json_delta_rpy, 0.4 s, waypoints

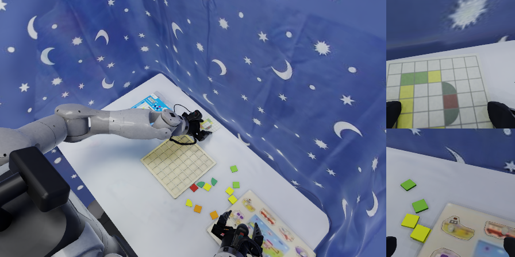R 353 -294 143, 78 25 -57, 29 -96 -3, 82. L 599 68 12, 70 -22 -68, -30 -95 0, 67. Camera 126 -304 984, 38 36 -85, 68 -73 0

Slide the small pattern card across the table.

{"left": {"position": {"x": -13.7, "y": -15.7, "z": -2.0}, "rotation": {"roll": 0.0, "pitch": 0.4, "yaw": -11.5}}}
